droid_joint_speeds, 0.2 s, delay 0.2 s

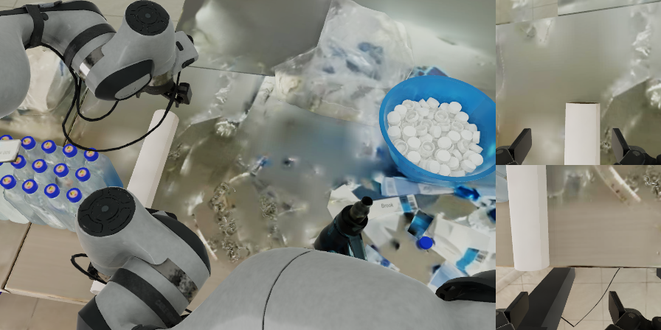R joints 61 15 4 -120 4 140 65, 239 167 150, -2 10 -99, -6 -99 -10, 89. L joints 5 29 -25 -104 38 136 -38, 677 226 148, 26 17 -95, -5 -98 -19, 89. Camera 55 -62 985, 49 6 -87, 12 -99 0

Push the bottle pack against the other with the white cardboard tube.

[0.00, -0.03, 0.00, -0.03, 0.01, 0.03, -0.01, 0.00, 0.00, 0.00, 0.00, 0.00, 0.00, 0.00, 0.00, 0.01]
